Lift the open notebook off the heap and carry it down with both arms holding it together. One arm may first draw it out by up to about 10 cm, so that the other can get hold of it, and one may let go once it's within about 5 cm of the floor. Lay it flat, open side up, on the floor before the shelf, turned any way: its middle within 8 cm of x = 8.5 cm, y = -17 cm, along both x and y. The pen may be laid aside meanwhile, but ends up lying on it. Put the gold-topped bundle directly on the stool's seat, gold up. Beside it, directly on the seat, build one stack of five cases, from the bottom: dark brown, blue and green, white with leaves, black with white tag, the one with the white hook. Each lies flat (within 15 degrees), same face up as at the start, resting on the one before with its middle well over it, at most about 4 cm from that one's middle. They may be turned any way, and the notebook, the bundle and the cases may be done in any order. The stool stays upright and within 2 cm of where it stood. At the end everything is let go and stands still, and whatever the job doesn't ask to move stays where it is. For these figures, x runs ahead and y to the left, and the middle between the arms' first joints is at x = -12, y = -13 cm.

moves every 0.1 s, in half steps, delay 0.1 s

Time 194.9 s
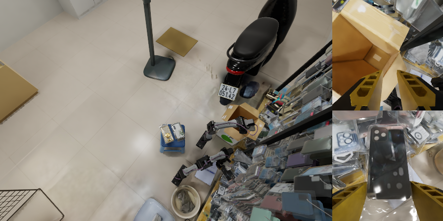C565 R644926292525580446412496454080 L686875369548588495490499401028

hold
R499506496
R500506497
R500506497
R500506497
R500506497
R500506497
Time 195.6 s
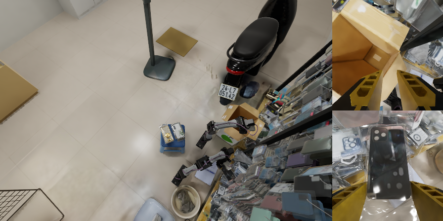C565 R645925292525580445411496454080 L686875369548588495490499401028

R502508499
R500508500
R500508500
R484500505498488501490
R469492508498478501490
R448478514498462501490
